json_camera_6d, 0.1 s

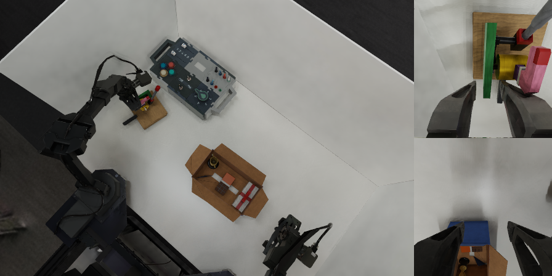R 234 332 1021, -1 22 98, -62 77 -18, 60. L -310 -151 1230, 1 21 98, 58 80 -18, 33. Camera 1269, 1 -22 -98
{"right": {"position": [0.234, 0.332, 1.021], "rotation": [0.787, 0.603, -0.131, -0.617, 0.767, -0.178], "gripper": 0.060}, "left": {"position": [-0.310, -0.151, 1.230], "rotation": [0.818, -0.564, 0.112, 0.575, 0.799, -0.177], "gripper": 0.033}}

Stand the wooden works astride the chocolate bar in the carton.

{"right": {"position": [0.234, 0.332, 1.021], "rotation": [0.787, 0.603, -0.131, -0.617, 0.767, -0.178], "gripper": 0.060}, "left": {"position": [-0.312, -0.149, 1.234], "rotation": [0.817, -0.564, 0.117, 0.576, 0.797, -0.183], "gripper": 0.000}}
